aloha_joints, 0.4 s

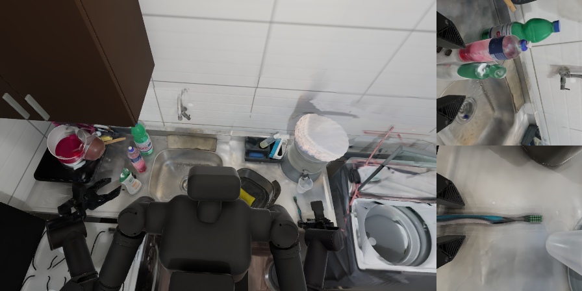R joints 47 -15 -39 -125 7 47 52, 160 -486 163, 38 7 -92, 20 -98 1, 41. L joints 50 19 58 -112 28 7 -68, 227 481 344, 76 -44 -47, -50 -86 0, 66. Camera -188 -29 1452, 52 2 -85, 7 -100 2
[0.870, 0.339, 1.008, -1.962, 0.483, 0.122, -1.195, 0.64, 0.820, -0.267, -0.680, -2.183, 0.127, 0.823, 0.916, 0.40]

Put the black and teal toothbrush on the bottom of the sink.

[0.870, 0.339, 1.008, -1.962, 0.483, 0.122, -1.195, 0.64, 0.818, -0.285, -0.659, -2.166, 0.099, 0.820, 0.881, 0.39]
